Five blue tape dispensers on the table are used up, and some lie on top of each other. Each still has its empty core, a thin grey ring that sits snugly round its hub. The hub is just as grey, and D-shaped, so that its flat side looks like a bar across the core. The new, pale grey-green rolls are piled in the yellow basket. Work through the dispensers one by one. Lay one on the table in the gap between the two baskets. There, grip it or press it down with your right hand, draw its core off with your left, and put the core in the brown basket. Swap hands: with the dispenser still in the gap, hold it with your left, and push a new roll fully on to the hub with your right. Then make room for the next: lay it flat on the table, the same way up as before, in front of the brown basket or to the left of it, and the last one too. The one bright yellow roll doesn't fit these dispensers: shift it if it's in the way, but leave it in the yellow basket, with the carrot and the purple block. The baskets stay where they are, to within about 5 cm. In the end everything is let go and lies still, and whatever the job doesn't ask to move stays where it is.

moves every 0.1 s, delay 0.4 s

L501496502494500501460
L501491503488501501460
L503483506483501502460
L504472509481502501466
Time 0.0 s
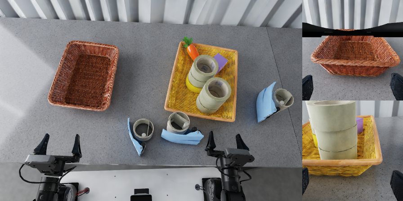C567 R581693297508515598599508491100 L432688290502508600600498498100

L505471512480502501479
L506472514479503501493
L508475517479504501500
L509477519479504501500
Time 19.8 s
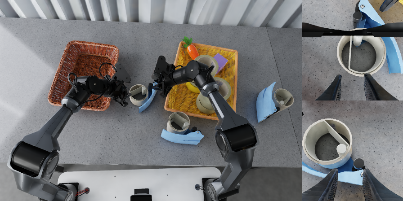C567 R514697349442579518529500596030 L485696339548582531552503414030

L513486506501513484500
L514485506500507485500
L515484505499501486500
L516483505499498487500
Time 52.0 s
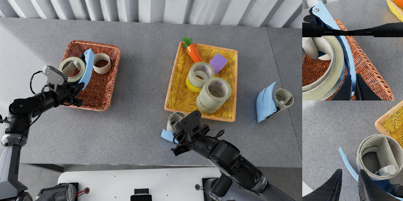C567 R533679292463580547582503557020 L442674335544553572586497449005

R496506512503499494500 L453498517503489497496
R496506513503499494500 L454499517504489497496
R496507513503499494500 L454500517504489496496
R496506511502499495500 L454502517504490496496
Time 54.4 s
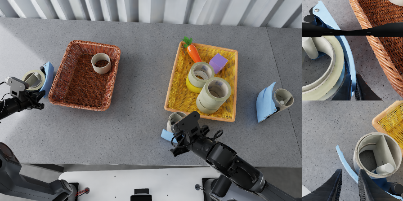C567 R533680293467581549582498557020 L396706340533562571591497459005

L501497503501498497496
L500498502501498498496
L500501500500499499496
L499505498499500500496
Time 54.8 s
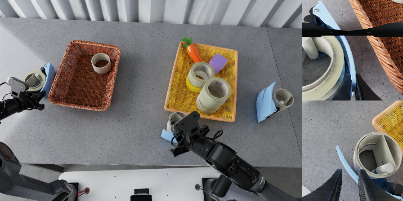C567 R533680293467581549582498557020 L396707340533562571591497459005

L499507496498501501496
L499507496498502502496
L500505497498502502496
L500505497
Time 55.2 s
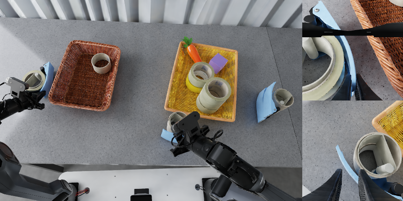C567 R533680293467581549582498557020 L396706341533561572592496461005

L500504498
L499503498
L500503498
L500503499
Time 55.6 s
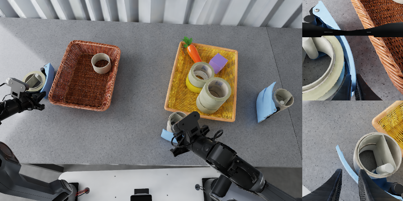C567 R533680293467581549582498557020 L396707340533562571592496460005

L500502499
hold
hold
hold
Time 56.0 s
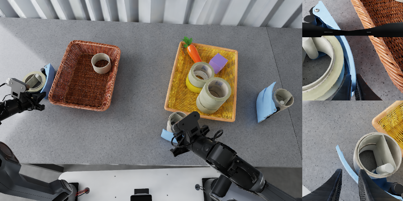C567 R533680293467581549582498557020 L396708340533563570591496460005

hold
R497502505500500500540 L500500500500500500514
R494504509500500500540 L500500500500500500511
R490505512500500500530 L500496500500500500506
R488505514501501501510 L501493500
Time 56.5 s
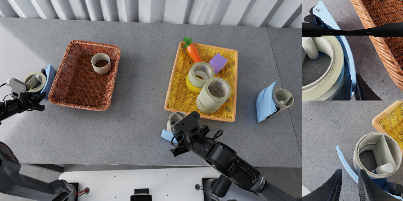C567 R533680293467581549582498557020 L396708339533563570591497459005

R488505514 L501487499
R489504515 L502482499
R490504515 L503480498
R490504515 L503481498
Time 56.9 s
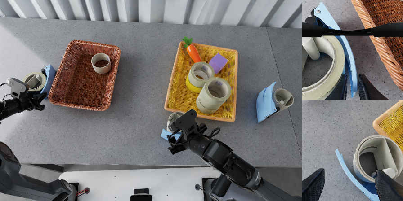C567 R531682296468582548581497558063 L396707340533563570591497460015

R491509513 L504486498
R492513512 L503490499
R495510508 L503495499
R499513504 L503497499
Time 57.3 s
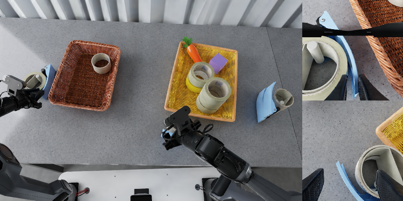C567 R527684299468582548582498558063 L395702340533563570591498460015

R501513502 L503498500
R502514501 L503498500
R502512501 L503498500
R502511501 L502498500
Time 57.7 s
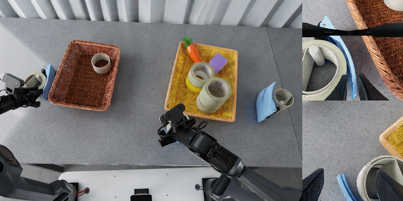C567 R524688302467581549581498558063 L395700340533563570591497459015

R501509501
R502509501
R502509501
R502508500
